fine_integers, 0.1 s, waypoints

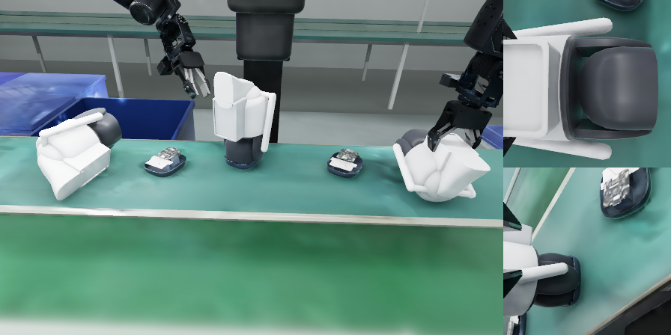R 147 -190 195, 51 42 -75, -75 65 -15, 39. L 362 466 135, -2 -10 -99, 0 100 -10, 76. Camera 1089 -19 512, -85 -1 -52, -2 100 2
14680,-18991,19517,-10666,21760,2127,3930,36201,46575,13545,-83,-31159,1542,7591

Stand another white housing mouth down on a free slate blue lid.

17591,-22935,20127,-8961,23738,1327,3960,36192,46606,13521,-35,-31148,1534,3512
